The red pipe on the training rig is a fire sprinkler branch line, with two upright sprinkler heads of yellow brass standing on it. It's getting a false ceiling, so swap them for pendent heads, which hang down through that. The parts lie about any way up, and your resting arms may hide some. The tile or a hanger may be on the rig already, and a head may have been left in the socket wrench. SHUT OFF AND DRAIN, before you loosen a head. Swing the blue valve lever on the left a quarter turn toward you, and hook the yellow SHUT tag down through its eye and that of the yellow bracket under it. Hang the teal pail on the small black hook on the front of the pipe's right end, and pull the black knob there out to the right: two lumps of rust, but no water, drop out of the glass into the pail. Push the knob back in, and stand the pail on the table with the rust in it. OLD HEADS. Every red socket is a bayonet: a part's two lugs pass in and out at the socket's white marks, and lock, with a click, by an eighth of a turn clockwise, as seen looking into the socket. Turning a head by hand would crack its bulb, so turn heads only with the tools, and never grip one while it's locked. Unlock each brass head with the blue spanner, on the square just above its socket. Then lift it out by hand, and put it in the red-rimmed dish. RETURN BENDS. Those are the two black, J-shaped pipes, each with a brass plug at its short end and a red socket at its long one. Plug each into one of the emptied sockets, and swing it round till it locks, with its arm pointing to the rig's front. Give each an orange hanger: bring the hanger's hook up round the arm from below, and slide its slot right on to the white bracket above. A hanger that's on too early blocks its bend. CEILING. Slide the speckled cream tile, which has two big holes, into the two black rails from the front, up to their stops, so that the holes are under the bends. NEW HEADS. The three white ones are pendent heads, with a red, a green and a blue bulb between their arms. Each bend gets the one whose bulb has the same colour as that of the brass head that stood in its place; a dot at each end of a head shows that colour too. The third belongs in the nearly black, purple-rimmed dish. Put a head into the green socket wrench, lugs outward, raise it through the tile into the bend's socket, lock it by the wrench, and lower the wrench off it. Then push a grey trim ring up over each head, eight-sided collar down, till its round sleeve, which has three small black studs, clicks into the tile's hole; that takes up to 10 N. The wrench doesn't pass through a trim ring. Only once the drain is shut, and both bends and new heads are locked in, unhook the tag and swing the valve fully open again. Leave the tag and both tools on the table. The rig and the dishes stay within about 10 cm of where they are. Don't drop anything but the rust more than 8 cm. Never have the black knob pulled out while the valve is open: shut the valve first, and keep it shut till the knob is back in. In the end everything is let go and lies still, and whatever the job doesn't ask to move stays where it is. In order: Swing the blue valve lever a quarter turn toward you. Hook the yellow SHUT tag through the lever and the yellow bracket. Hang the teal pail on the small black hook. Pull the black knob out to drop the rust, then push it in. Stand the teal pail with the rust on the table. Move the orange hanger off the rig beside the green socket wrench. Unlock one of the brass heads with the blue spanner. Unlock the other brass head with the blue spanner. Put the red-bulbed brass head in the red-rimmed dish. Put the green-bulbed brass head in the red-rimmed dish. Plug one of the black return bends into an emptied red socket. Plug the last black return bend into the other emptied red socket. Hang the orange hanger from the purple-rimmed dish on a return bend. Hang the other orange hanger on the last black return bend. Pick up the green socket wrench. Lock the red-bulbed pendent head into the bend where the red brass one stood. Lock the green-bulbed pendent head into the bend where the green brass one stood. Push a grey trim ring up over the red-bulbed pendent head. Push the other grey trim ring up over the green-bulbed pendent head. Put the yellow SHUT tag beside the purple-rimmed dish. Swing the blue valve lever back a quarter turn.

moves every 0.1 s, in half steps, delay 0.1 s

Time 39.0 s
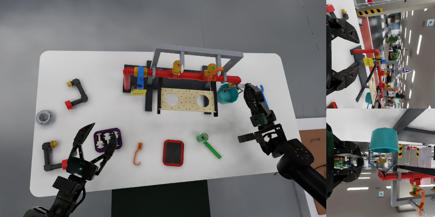C573 R620679324468500595500400499022e665631195 L481667279537510592593501462065e432616152

R480502500
R478502500
R482500501
R490500500
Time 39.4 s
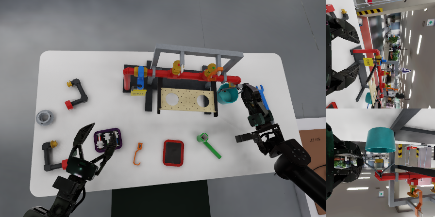C573 R617679325468500595500400499022e664632195 L481667279537510592593501462065e432616152

R492502500
R492502500
R492500500
R494500501
R494500501
R494502501
R494502501
R494500501500500500517
R494500501500500500517
R494500499500500502514
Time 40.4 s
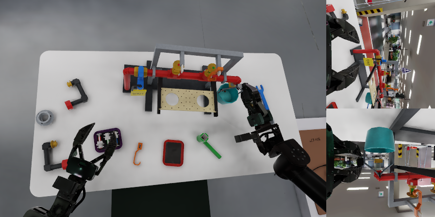C573 R617679325469500595499400500027e664632195 L481667279537510592593501462065e432616152

R494498499500500502506
R496498499
R496498501
hold
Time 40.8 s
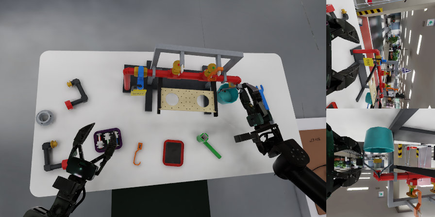C573 R616679325469500595500400500036e664632195 L481667279537510592593501462065e432616152

hold
R500500498
hold
R504500489
R508500479
